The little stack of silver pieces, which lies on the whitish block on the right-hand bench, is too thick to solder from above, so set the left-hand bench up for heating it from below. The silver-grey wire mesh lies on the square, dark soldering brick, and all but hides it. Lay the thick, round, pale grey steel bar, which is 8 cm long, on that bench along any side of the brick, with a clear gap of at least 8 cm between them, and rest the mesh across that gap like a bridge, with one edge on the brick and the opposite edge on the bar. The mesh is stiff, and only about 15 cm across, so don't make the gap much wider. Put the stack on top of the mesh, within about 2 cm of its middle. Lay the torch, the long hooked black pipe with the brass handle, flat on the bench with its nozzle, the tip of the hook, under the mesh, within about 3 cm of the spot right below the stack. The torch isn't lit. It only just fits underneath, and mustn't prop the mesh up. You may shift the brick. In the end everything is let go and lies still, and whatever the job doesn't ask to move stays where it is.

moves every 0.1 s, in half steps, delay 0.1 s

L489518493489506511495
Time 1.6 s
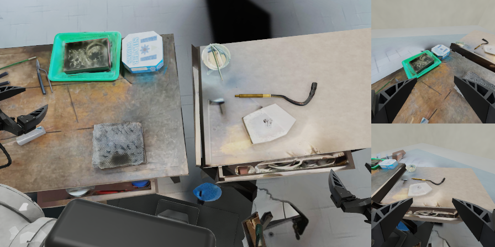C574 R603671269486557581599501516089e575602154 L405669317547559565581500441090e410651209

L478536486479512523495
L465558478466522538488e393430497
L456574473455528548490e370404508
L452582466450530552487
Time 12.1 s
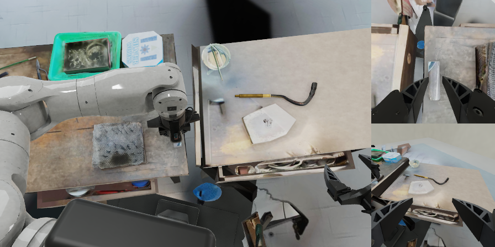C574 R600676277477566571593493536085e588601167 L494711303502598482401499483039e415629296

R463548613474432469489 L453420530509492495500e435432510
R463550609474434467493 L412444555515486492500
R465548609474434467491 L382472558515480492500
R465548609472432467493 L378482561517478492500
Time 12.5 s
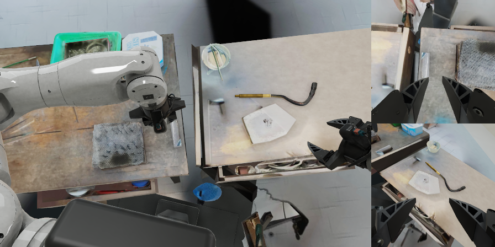C574 R593687300467584542562486577072e607598202 L480698311509599491403506476039e400619293

R467550611472434467490 L372488558515476492500
R467552609474434467493 L372488558515476492500
R470556600476442471492 L370490558517476494500
R471560596479450474495 L372490556517478492500
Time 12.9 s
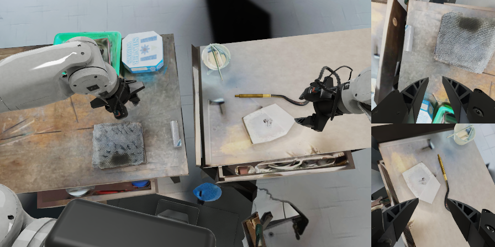C574 R587697322475596511518494598061e604596244 L455696323516599504409516462039e382608279

R479566575486468484500 L372488556515478492500
R483566558493482491500 L368488558515476494500
R489566542495494495500 L372490558515476494500
R487564540 L372490556515478494500
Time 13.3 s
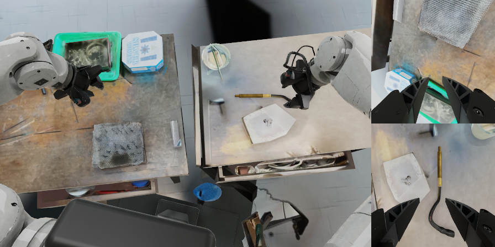C574 R583710334482598500501500600059e590603266 L430694335521596518417527451039e372599265

R492538521 L383496550513482494500
R497512506 L392502543509484495500
L413514533504490498500
L427524529
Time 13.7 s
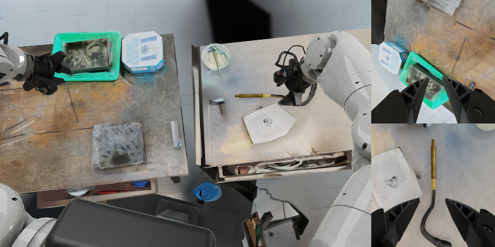C574 R582715337483599500501500600059e583609271 L408694344522594527424534445039e370595260

L466518516
L493506505
L504502500
hold
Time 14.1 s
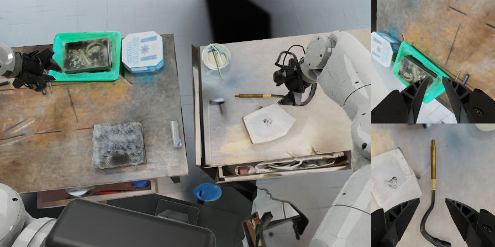C574 R582715337483599500501500600059e583610271 L403696346522594527424534444039e370596260

hold
R500508500500498500482
R498516502500498500482
R498526502500500500481
R498532504502500500489
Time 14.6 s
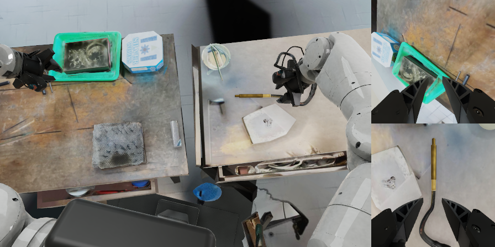C574 R582718337482598500500500600037e581612271 L404696346522594527424534444039e370596260

R500528502502500500494
R500520502
R502510502500500500468
R500504502500500500468
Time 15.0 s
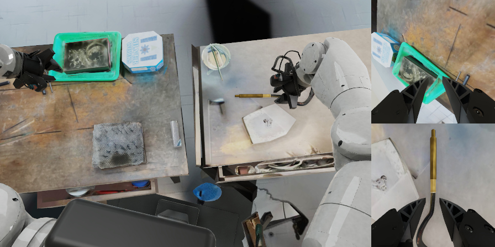C574 R582722338482598500500500600017e578615272 L404696346522594527424534445039e371596260

R500500502500500500483
R500500500500500500491
R500500500500500500491
R500500500500500500491
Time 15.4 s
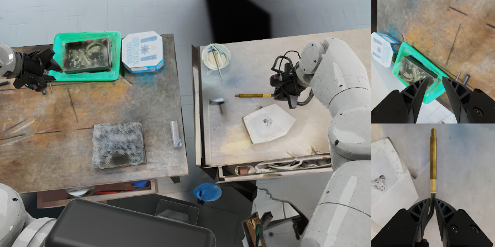C574 R582722338482598500500500600010e579614272 L404696346522594527424534445039e371596261

R500480500
R500460500
R506430503
R506414501
R482416502502514500491
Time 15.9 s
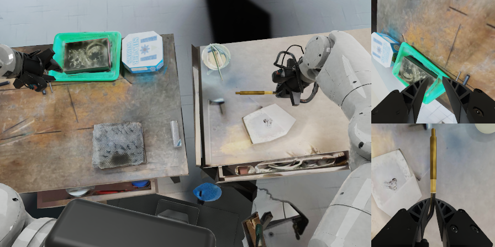C574 R581710338482598500500500600010e584607270 L404696346522594527424534445039e371596261

R458426501502526500491
R411456501502542502491
R385482502502558500491
R370496493498560502491
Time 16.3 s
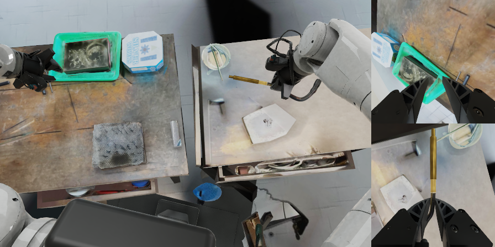C574 R566701338485599506534500594010e589601267 L404696346522594527424534445039e371596261

R371498497500560502491
R369498498500560502491
R367496496500560504491
R367496496500562504491
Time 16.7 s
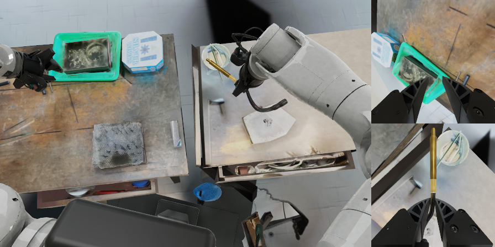C574 R541701338488598513573500569010e586607269 L404696346522594527424534445039e371596261

R366496494500568500491
R353498487498576496491e420522552
R335500482494586497491e396518561
R324500475491596495491e373522564
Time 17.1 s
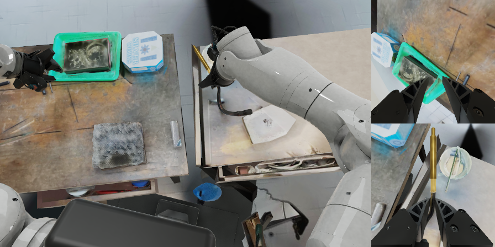C574 R521700341490597521592501539010e575612275 L404696346522594527424534445039e371596261

R325504465487598495491e356530560
R330504460485594496491e346532547
R341502471492574499491e349526530
R405524493498540500491
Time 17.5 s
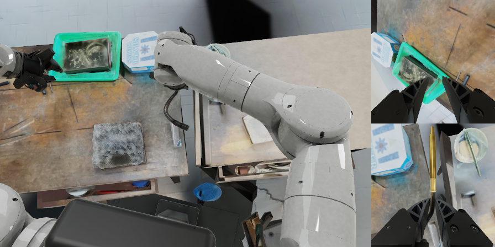C574 R489701336504598517597500475010e553617282 L404696346522594527424534445039e371596261

R456548499500518500491
R490536501500510498491
R496510500
R500498504
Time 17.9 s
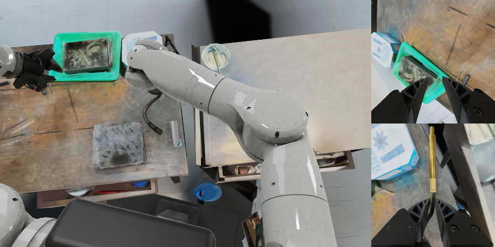C574 R483708336505599516594500467010e541620283 L404696346522594527424534445039e371596261

hold
hold
R498516500
R496534502
R496546498
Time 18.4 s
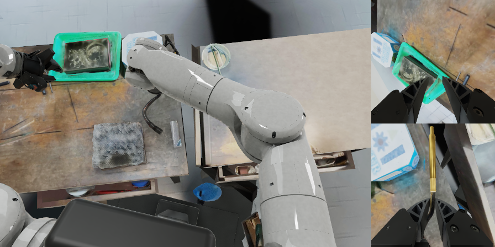C574 R483711336505599516595500467010e539621282 L404696346522594527424534445039e371596261

R496546500
R498538500
R500528500
R502516500500500500516
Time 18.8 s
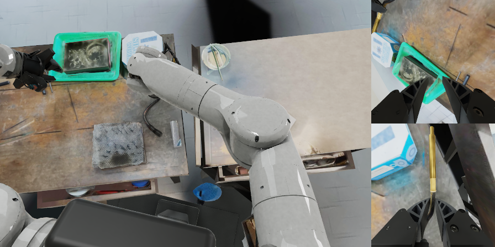C574 R482718337505599516594500467010e536624281 L404696346522594527424534445039e371596261

R502506500500500500516
R502502500502500498511
hold
hold
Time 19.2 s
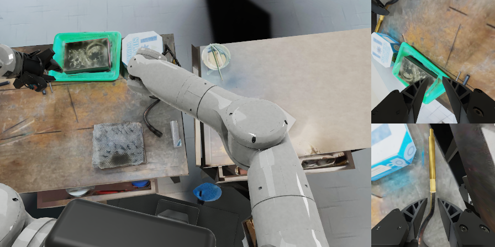C574 R482719337506598517594500467024e535624281 L404696346522594527424534445039e371596261

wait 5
R500476500
R500452500
R494418501500492504500
R489400495502484504500
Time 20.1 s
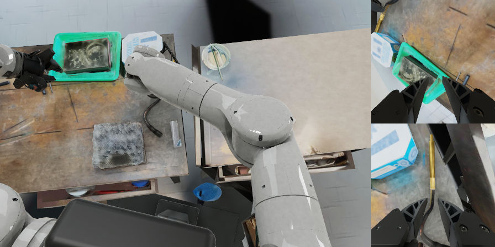C574 R481710335506599516595500469024e539621282 L404696346522594527424534445039e371596261

R463424478509456507508
R439458459511430511508
R435486445511424511510
R438494449511424511506
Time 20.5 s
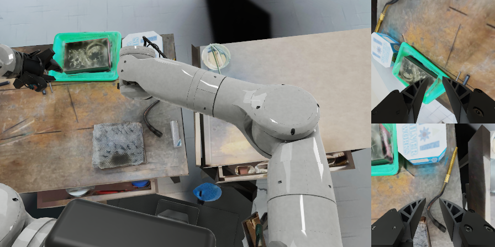C574 R470700328490597523599507513034e545616284 L404696346522594527424534445039e371596261

R439500447511424509509
R439500449513424509507
R439500447511424509509
R439498445511424509506
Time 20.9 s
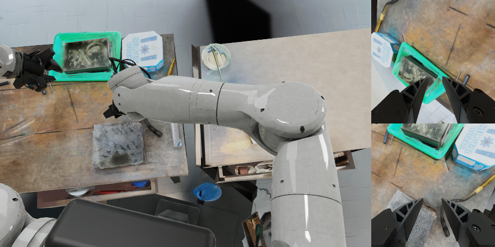C574 R456700317470593520575510566045e546613285 L404696346522594527424534445039e371596261

R437498445511424509509
R437500445511424509507e461460511
R438502449513424509509e449458510
R440504453515424506506
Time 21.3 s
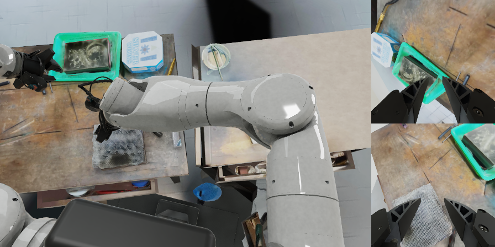C574 R442699305454589505525507597056e539608286 L404696346522594527424534445039e371596261

R438514449513434507508
R434522450511442507505
R444538454506466501500
R456550465502490500500e457556481
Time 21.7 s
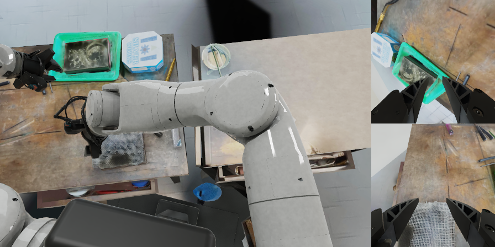C574 R428704294450587492485500599063e527606286 L404696346522594527424534445039e371596261

R476532481e484546488
R491508493
R498496504
hold
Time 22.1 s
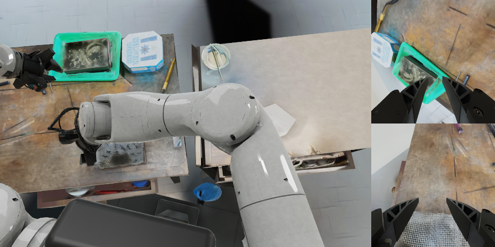C574 R425708291450586492484500599063e523612284 L404696346522594527424534445039e371596261

hold
R502508502500502498480
R502518502500502498480
R508522503500500500475
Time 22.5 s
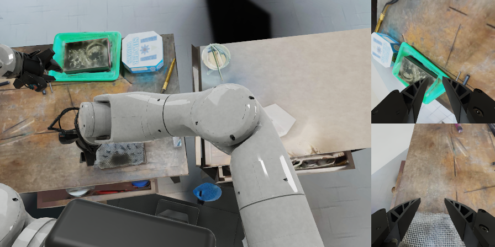C574 R426709291451587492484500599045e524613284 L404696346522594527424534445039e371596261

R517518504500500500484e520524498
R531510506500502498493e534522500
R535502504
R537500508
